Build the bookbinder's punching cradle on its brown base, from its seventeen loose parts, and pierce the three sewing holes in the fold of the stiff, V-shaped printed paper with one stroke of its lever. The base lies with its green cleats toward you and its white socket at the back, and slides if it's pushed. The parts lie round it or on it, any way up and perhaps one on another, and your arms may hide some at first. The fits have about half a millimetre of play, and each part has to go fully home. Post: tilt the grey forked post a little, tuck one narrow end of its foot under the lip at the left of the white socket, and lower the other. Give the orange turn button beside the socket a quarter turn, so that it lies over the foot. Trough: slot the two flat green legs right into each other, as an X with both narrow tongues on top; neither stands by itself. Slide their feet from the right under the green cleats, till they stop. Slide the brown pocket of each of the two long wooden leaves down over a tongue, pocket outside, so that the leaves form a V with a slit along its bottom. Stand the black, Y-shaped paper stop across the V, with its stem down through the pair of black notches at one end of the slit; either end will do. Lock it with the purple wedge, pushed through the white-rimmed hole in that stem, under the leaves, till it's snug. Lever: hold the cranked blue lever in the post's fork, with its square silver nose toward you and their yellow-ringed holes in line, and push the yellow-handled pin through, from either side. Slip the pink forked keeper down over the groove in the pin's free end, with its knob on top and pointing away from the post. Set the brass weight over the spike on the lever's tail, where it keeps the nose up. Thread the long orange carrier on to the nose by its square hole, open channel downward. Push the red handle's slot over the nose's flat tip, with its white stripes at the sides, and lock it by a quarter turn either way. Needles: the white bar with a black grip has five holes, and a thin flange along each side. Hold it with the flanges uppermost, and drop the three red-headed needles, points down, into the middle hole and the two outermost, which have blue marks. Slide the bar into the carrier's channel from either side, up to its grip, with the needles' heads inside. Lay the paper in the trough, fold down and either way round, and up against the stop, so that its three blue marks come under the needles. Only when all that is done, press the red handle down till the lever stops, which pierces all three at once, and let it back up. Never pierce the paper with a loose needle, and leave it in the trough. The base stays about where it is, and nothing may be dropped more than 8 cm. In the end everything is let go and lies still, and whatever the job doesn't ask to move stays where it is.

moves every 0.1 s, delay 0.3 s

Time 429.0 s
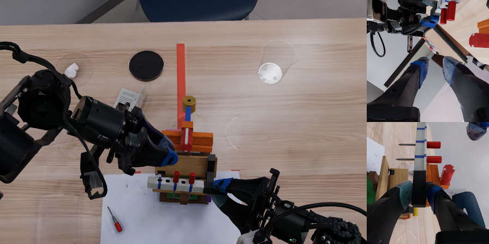C571 R509658277413521544511420559014e581621214 L497639287583551479481562576017e424609252

L522475502496494482500
L521475502496494482500e510519495
L520475502496494482500e512521494
L516476504495494481500
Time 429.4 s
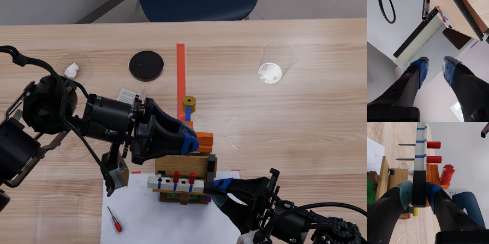C571 R509658277413521544511420559014e581621214 L506628289595527487491569572017e426612252

L512479504494494482500
L506478508493493482500
L502479509493492483500
L499479511493492484500
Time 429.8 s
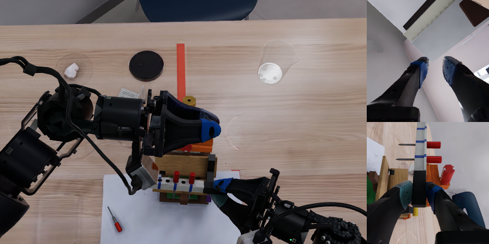C571 R509658277413521544511420559014e581621214 L513618291600501495502573568017e429618250

L497479511493492484500e511516490
L496479512493492484500e513518490
L496479512492492482500
L496482512491492483500
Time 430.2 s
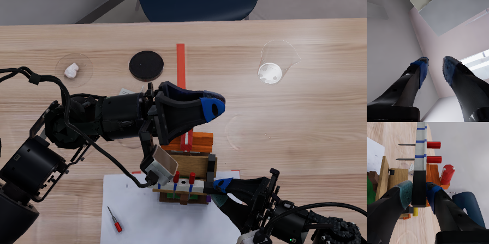C571 R509658277413521544511420559014e581621214 L513609296597478508513577563017e432622248

L495482512491492484500
L493483512491492484500
L491484512492492484500
L488488512492492484500e517514489
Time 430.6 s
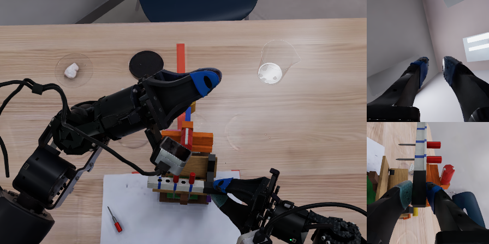C571 R509658277413521544511420559014e581621214 L511600302588457523524579557017e436627245

L486491513491492484500e518515487
L484496514489491484500
L483499513489492485500
L480501513489492486500
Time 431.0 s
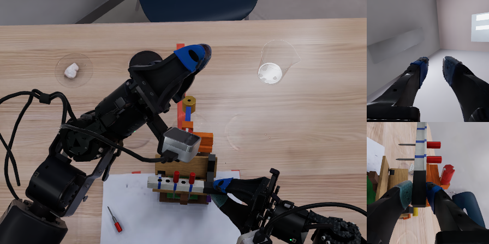C571 R509658277413521544511420559014e581621214 L505593309570441540536578552017e441632242

L478503514489491486500
L478504514489491486505e516509488
L478504514489491486505e518509489
L478505515489491485505
